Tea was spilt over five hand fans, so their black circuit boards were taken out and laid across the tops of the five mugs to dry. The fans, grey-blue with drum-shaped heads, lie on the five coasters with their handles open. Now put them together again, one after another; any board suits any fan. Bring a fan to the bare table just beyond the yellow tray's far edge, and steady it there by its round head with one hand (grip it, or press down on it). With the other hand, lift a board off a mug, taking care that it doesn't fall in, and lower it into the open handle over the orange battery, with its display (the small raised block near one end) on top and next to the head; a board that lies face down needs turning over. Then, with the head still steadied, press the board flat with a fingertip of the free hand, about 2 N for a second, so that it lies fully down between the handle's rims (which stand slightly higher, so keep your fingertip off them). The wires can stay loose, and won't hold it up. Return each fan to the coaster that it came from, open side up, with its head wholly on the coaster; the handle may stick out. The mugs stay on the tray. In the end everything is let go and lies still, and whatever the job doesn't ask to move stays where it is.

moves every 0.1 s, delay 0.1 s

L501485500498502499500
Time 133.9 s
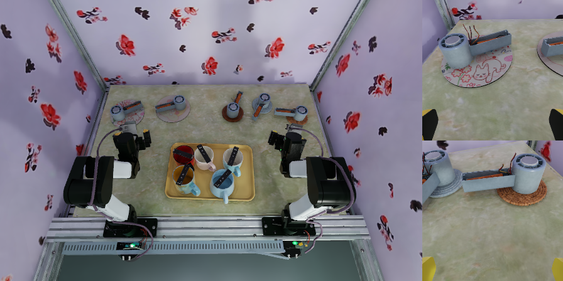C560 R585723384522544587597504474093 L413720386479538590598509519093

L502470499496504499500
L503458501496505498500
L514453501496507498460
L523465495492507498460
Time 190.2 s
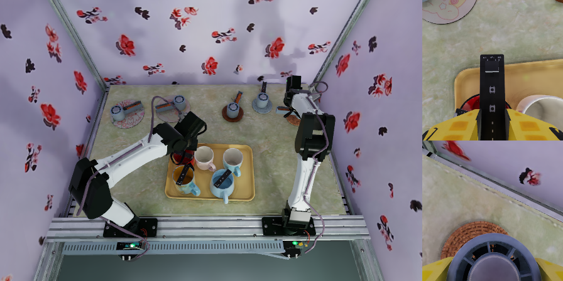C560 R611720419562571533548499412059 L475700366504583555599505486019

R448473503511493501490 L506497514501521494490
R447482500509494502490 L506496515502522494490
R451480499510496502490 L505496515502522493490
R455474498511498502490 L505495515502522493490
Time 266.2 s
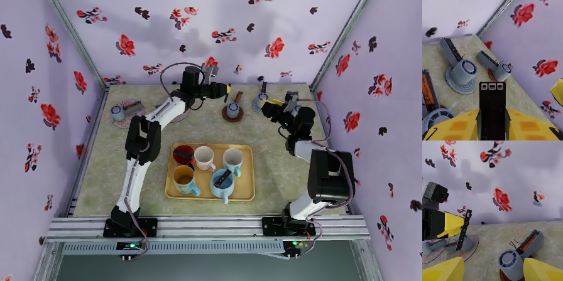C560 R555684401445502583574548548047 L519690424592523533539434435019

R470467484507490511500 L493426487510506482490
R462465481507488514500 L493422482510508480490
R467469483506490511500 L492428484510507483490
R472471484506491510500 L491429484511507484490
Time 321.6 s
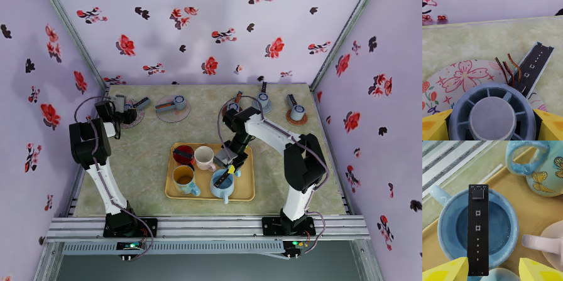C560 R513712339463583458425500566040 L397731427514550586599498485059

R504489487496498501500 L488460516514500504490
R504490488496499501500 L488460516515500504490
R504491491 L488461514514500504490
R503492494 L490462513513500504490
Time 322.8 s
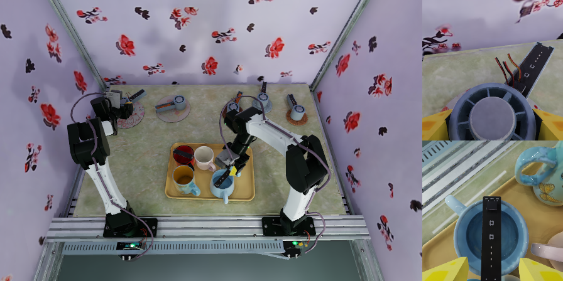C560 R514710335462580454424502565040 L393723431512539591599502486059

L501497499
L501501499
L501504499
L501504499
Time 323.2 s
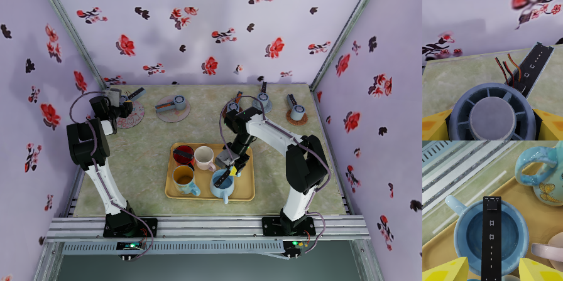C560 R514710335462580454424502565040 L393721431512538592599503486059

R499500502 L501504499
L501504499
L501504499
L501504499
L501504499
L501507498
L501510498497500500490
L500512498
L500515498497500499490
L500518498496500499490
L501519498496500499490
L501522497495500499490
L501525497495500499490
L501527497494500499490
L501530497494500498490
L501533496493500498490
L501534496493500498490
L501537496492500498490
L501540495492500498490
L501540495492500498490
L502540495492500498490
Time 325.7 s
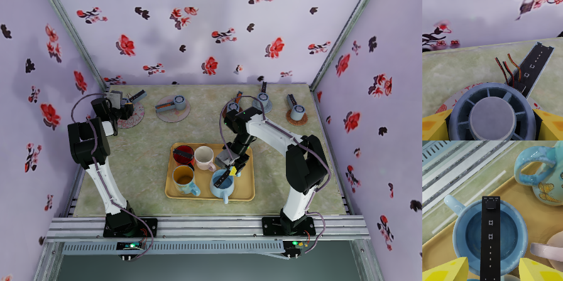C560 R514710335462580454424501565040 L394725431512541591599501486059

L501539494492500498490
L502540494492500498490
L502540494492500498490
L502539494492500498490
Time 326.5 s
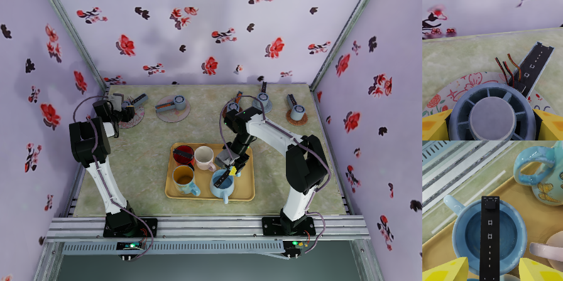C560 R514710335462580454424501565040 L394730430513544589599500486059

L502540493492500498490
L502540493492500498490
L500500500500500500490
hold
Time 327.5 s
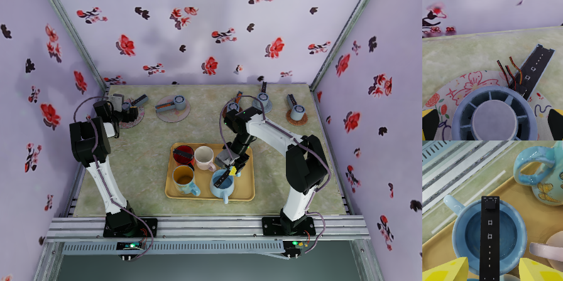C560 R514710335462580454424501565040 L394731431513543589599500486091

L500504499
L500504499
L501504499
L501504499
L500504499
L499483495498501500500
L499461492497502500500
L501444489497504500500
L500434487498506501500
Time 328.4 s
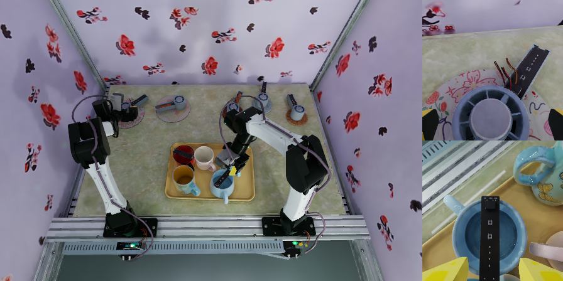C560 R514710335462580454424501565040 L394726429514546588599498485092

L512444487495509502500
L526463486489511502500
L539493491486511501500
L548514495486511501500
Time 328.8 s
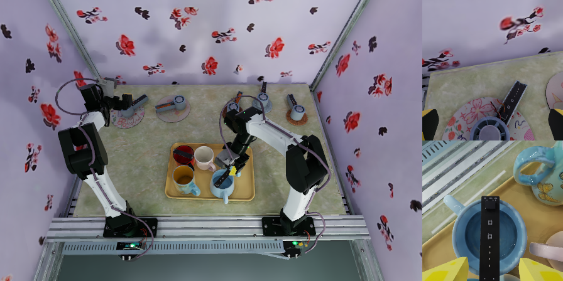C560 R514710335462580454424501565040 L396703428518544588598501480092

L552526498487511500500
L549530501488510501500
L541530505491508503500
L538533508491507504500
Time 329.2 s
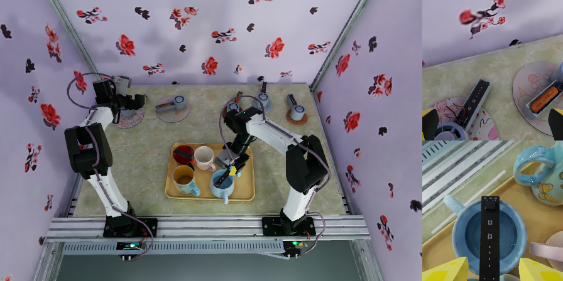C560 R514710335462580454424501565040 L413704428528551581595498468092

L525535506492504503500
L527537506490504503500
L530533506490504504500
L536530509490505504500
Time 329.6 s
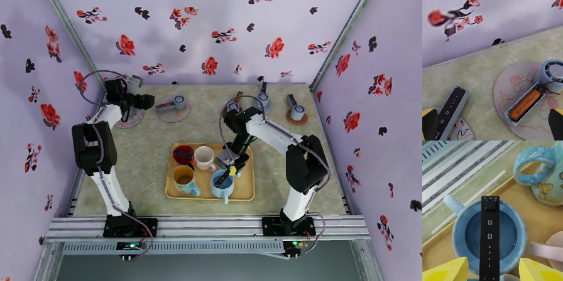C560 R514710335462580454424501565040 L423707430533554577592499462092

L543530508490506504500
L543532507489506505500
L538534506489505505500
L535535506489505505500
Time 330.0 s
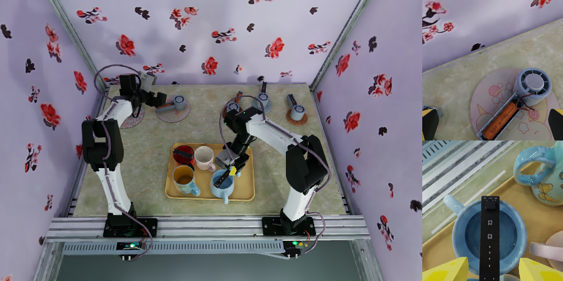C560 R514710335462580454424501565040 L438707433538557573589499455092

L532535505489505505500
L527535504489504505500
L523534502490504505500
L517533500491503505500
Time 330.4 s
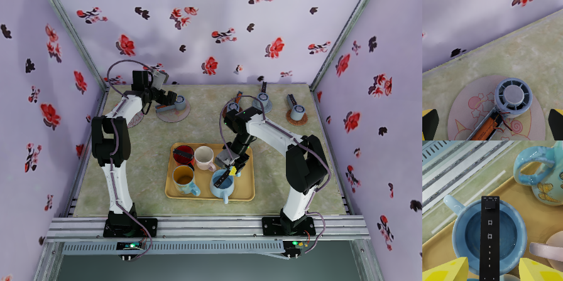C560 R514710335462580454424501565040 L449709436541561568586499449092

L513535499490504505500
L510535499490505506500
L509536499490505506500
L510537497490506506500
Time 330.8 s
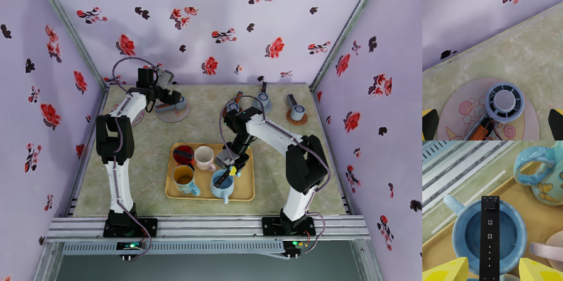C560 R514710335462580454424501565040 L453710437542564565584499446092

L511537496490506506500
L511536496491507505500
L511536496491507505500
L509534495491506504500
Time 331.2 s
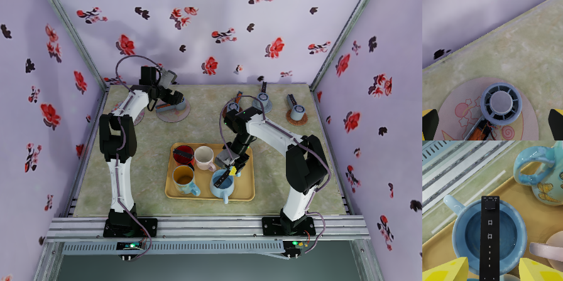C560 R514710335462580454424501565040 L455712438542567561582500443092

L507532495492505503500
L506531493492504503500
L506530494493503502500
L506529495494503502500
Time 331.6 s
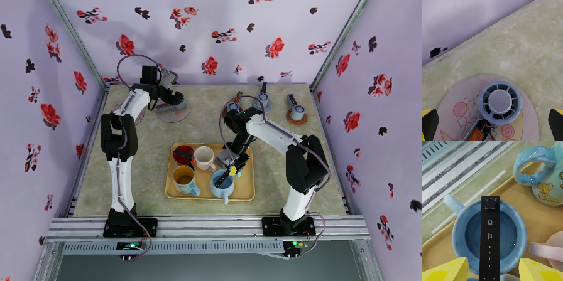C560 R514710335462580454424501565040 L455713438542569559581500441092

L506528496494503502500
L506526496494503502500
L503517496496502501500
L501505498
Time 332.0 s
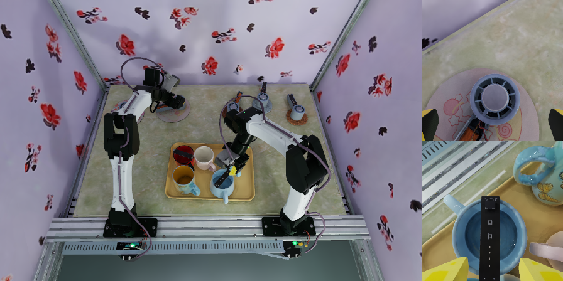C560 R514710335462580454424501565040 L457720437542572554580499440092

L500497500
L500496501
L500496501
L500496501
L499496501
L499496501
L499496501
L499496501
L499496501
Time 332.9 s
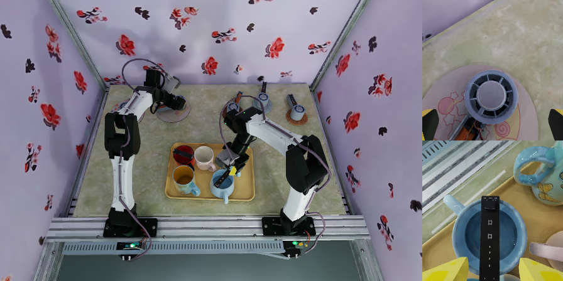C560 R514710335462580454424501565040 L457721436543573553579498439092

L499496501
L499496501
L499497501
L499497501
L499497501
L500497501
L500497500
L500497500
R499506496 L503504506501499500500
R497512492 L507510512
R497512492 L506510512
R497514490 L507519512501498500500
R497512493 L507531508
R498512493 L507538507497498501500
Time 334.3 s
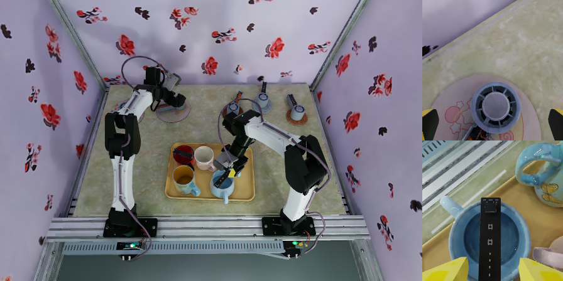C560 R513713334462581454424501565040 L458718439543570557579500439092

R498511494 L506540506496498501500
R498509494 L505537506496497501500
R498509494 L504532507497497501500
R499509493 L504529507498497501500
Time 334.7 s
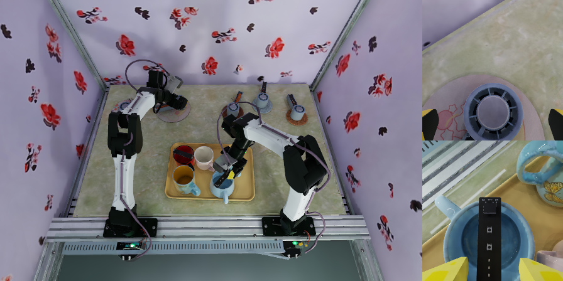C560 R513715334462581455424501565040 L459724440544571555579499438092

R499509493 L504527508498497501500
R499509493 L503527508499497501500
R499506494 L503525507498497501500
R499505494 L502523505498497501500
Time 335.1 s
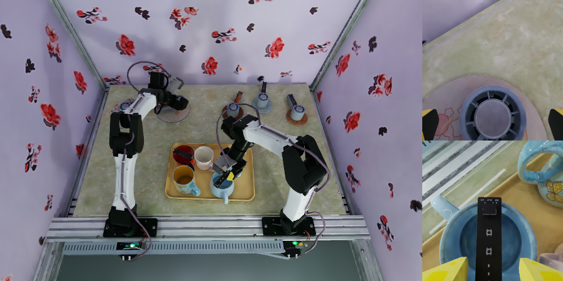C560 R512717333462581455424501565040 L460727441544571555579499439092

R500504494 L501521504498497502500
R500504494 L501520504498497502500
R501504494 L501521504498497502500
R501503494 L502520503498498501500
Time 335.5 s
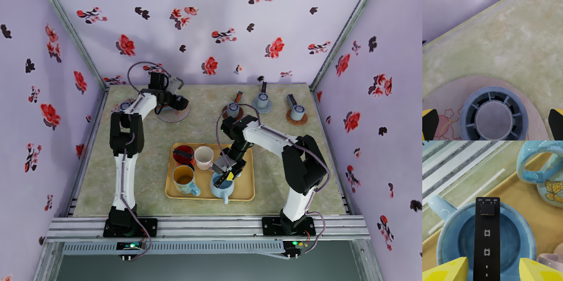C560 R512718333462581455424500565040 L460727441544571556579499439092

R501502495 L501519502498498501500
R500500497 L500512501
R499499498 L499504501
R499498499 L499498502
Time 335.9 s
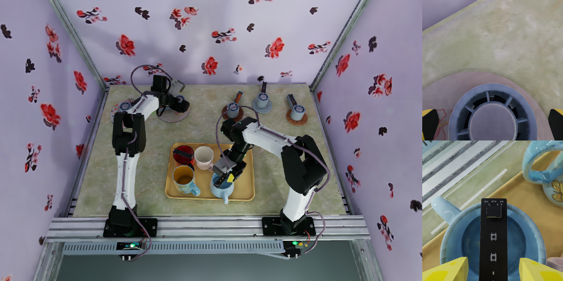C560 R513719332463581454424502565040 L460733442542572555580499440092

R499498499 L500498501
R499498500
hold
hold
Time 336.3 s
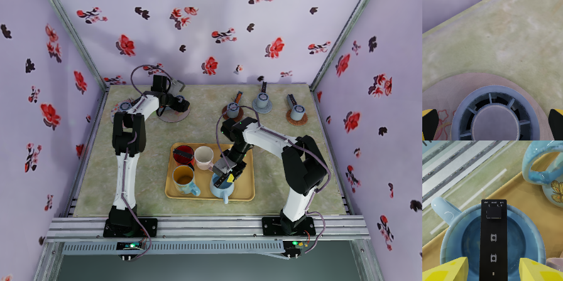C560 R512719332463581455424501565040 L460732442542572555581499441092

hold
R499499500500501501460 L500499500500500500460
R499499500501500500460 L500499499500500500460
R500499500501500500482 L500499499500500500460
R500500500500500500482 L500499500500500500460
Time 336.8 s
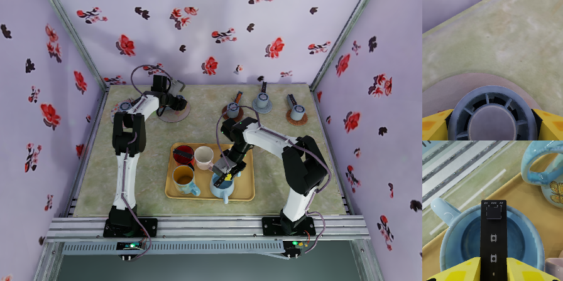C560 R512718332462581455424501565019 L460732442542572555581499441059

R500500500500500500482 L500499500500500500460
L500499500500500500460
R500482500500503500490 L500477500501501500490
R500464500500505500490 L500454500
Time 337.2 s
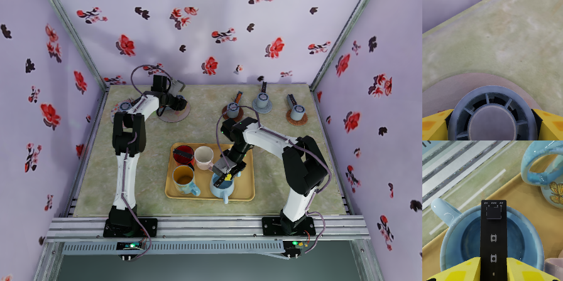C560 R512718332462581455424501565019 L460732442542572555581499441059

R503444507500510500490 L502440497505505500490
R507431513499513500490 L503432493509509500490
R515447522497515499490 L506443483509512500490
R524468528495516497490 L509448478509515499490
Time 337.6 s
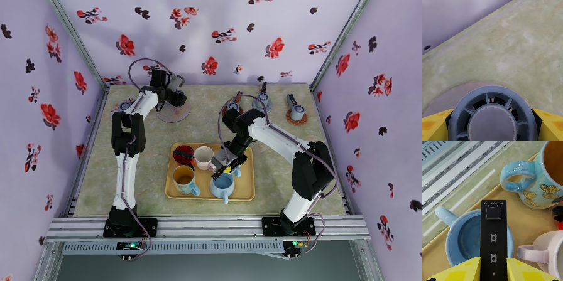C560 R511703336456581462430494571019 L461723443542571556579501439059

R528486531493516496490 L511456475509515499490
R526496534493514496490 L514467469507516499490
R524503537494512496490 L517475466507517499490
R523509540494511497490 L521476465508518499490
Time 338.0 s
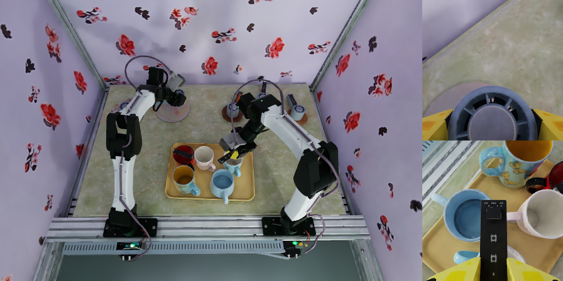C560 R518696346450581470443495582019 L463717436548570553573503431059

R517509527495507497490 L519472476509515498490
R517508529496507498490 L521469476510515498490
R518508531496507498490 L521469474511515498490
R522509541497509499490 L522473467509516498490
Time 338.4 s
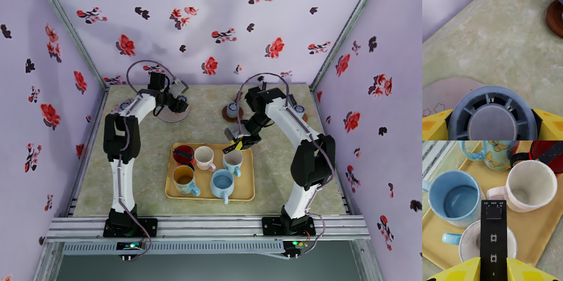C560 R523697356448581473451497587019 L467718428553570548565503424059

R519510531496507499490 L519473475509514498490
R519510529496506499490 L519473475509514497490
R519509531496506499490 L519475472509515497490
R522510540497508499490 L520477465508516498490
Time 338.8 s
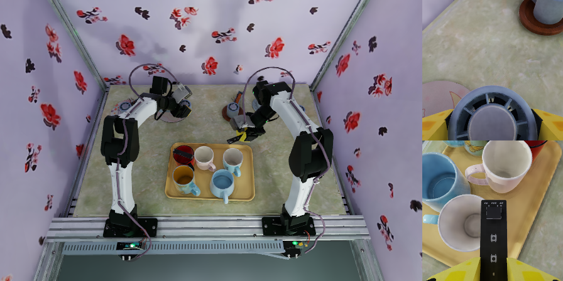C560 R528698367446581478460498592019 L471718420558569543557505418059

R519511530496507499490 L518475473508514497490
R519512528496507499490 L519478474508514497490
R519512530495508499490 L518482472507514497490
R523512539496510499490 L519487466506515498490
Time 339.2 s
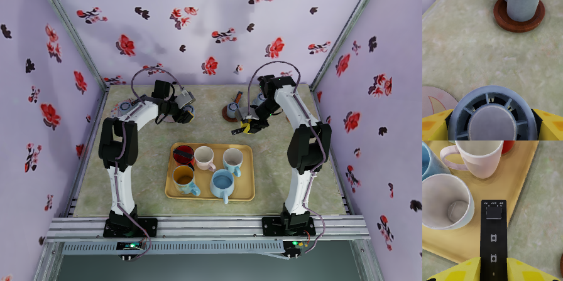C560 R533700377444581483467496594019 L475718412561569538548506413059

R520513529495508499490 L516485473505513497490
R520519526494510499490 L516491476504513497490
R519523526493511500490 L513499477503512497490
R520527532494513500490 L513507474501512498490
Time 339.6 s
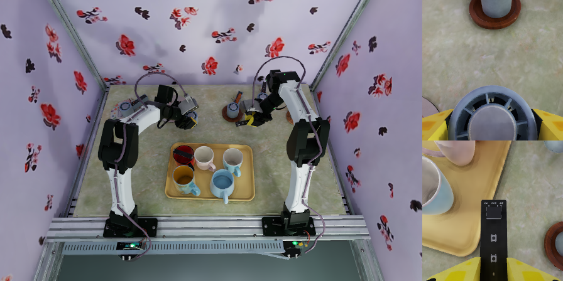C560 R538701387443581489475496597019 L479721406564570532540506409059

R517525528495511500490 L512504477501511498490
R513527522497510500490 L510505485501509497490
R507526517499508500490 L507508490500507497490
R506529514499508500490 L504514490498506498490
